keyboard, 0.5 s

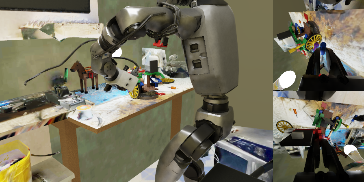R 90 67 973, -13 99 -4, -61 -12 -78, 5. L -43 224 790, 37 62 69, -48 77 -43, 12. Camera 302, 0 29 96, 100 0 0

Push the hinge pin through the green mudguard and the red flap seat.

R> a21 f8 s8 e2 l1 x5 L> d9 r4 s2 i3 e1 l3 x12
